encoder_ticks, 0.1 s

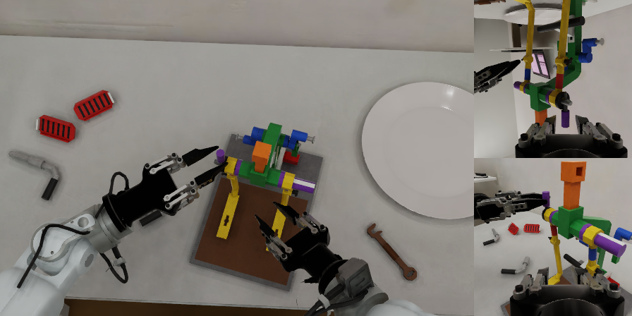R joints -17 27 -63 122 57 0 27, 436 -29 175, 68 59 -43, 66 -75 2, 39. L joints 57 -53 -4 -90 141 22 -39, 493 63 258, 53 -83 15, 84 54 0, 33. Camera 113 -1 1092, 42 3 -91, 8 -100 0
1853,2355,1332,3436,2700,2051,2360,39,2699,1450,1998,1029,3647,2297,1607,33

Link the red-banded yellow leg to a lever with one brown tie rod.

1875,2473,1356,3428,2784,1919,2495,40,2706,1440,1981,1029,3655,2293,1596,34
